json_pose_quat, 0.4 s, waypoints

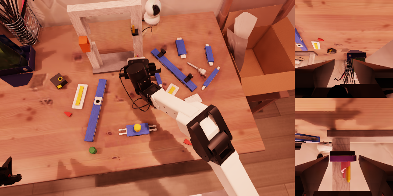R 624 -44 54, 90 -2 -44, 2 100 0, 55. L 269 404 170, 76 1 -65, 0 100 1, 39. Camera 152 -4 752, 40 -7 -91, -16 -99 0
{"right": {"position": [0.624, -0.044, 0.054], "rotation": [0.530, 0.011, 0.848, -0.005], "gripper": 0.055}, "left": {"position": [0.269, 0.404, 0.170], "rotation": [0.421, 0.002, 0.907, 0.007], "gripper": 0.039}}

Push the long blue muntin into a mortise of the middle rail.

{"right": {"position": [0.602, -0.046, 0.064], "rotation": [0.527, 0.013, 0.850, -0.008], "gripper": 0.056}, "left": {"position": [0.285, 0.385, 0.162], "rotation": [0.406, 0.009, 0.914, 0.011], "gripper": 0.038}}
